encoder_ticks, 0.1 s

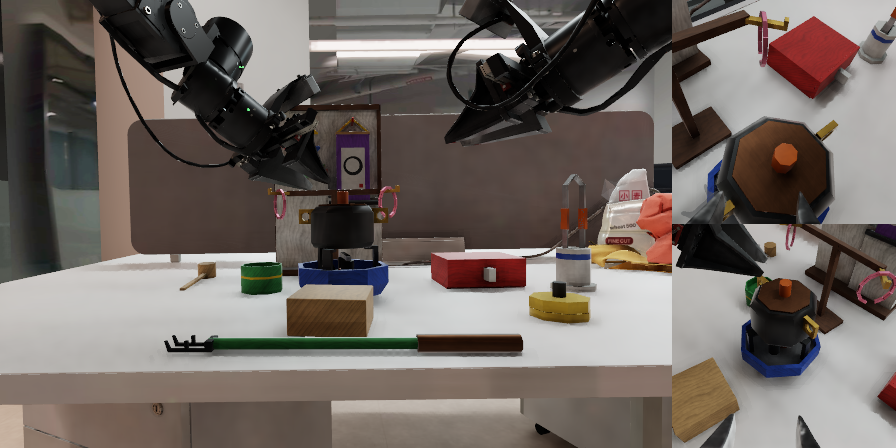R joints 11 83 51 4 -31 -16, 396 -132 192, 63 65 -42, 72 -69 0, 29. L joints -19 119 95 -12 25 10, 515 31 160, 51 -66 -54, -72 -68 15, 36. Camera -32 -14 118, 100 3 -3, 3 -100 -2
2178,2993,2630,2099,1694,1862,29,1830,3398,3124,1909,2327,2159,36

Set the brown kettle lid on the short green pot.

2178,2993,2630,2099,1694,1862,28,1815,3387,3129,1885,2302,2229,35
